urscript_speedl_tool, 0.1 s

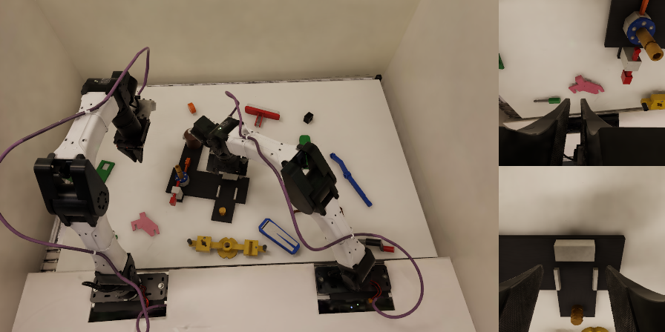R -72 886 498, 5 94 33, 99 0 -17, 67. L -327 779 490, 2 100 6, 99 -1 -14, 12. Camera 945, -1 86 51, 100 1 0

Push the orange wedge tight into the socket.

speedl(in_tool([-0.001, -0.003, 0.042, 0.00, 0.00, 0.00]), a=5) # right
rq_move(45) # right
speedl(in_tool([0.000, 0.000, 0.000, 0.00, 0.00, 0.00]), a=5) # left
rq_move(218) # left
